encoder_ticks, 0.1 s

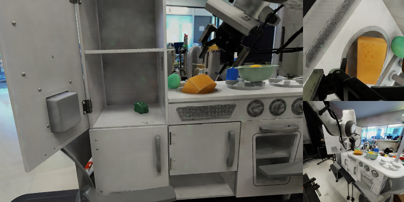R joints -40 38 42 -106 -27 163 77, 763 24 183, 52 22 -82, 73 39 56, 81. Camera 207 406 231, 92 -30 -24, -32 -95 -4
1590,2483,2530,838,1740,3904,2920,81

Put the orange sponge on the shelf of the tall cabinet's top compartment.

1589,2526,2532,897,1765,3866,2910,81
